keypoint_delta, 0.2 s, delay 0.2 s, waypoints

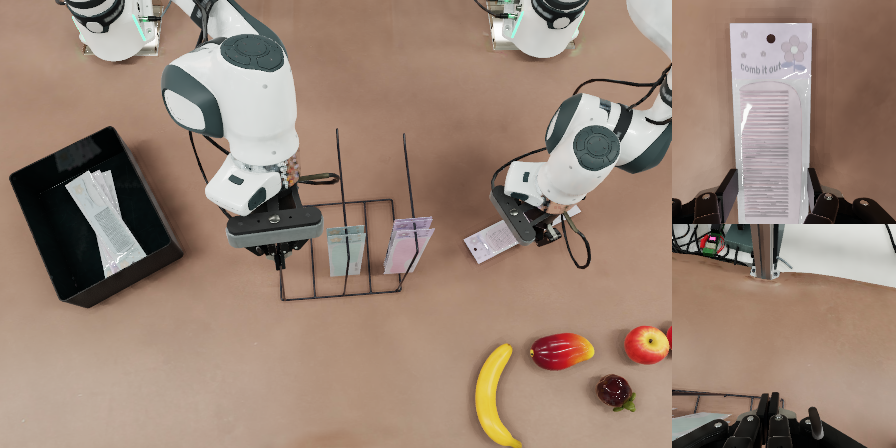R -97 770 216, 0 90 -44, -98 -9 -17, 6. L 392 1032 367, 0 100 -1, -45 1 89, 60. Camera 1052, -1 94 34, 100 1 0

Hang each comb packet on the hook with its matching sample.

R500502499493503505504504507 L457427562492506448522491493
